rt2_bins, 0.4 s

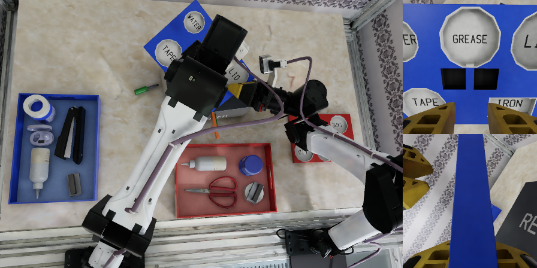R 411 -13 205, 28 96 -1, 54 -16 -83, 13. L 430 76 278, 53 -18 -83, -68 -68 -29, 25. Camera 153 202 860, 20 -19 -96, -5 -98 19

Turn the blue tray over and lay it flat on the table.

0 128 128 128 128 128 128 255 139 124 108 132 129 128 190
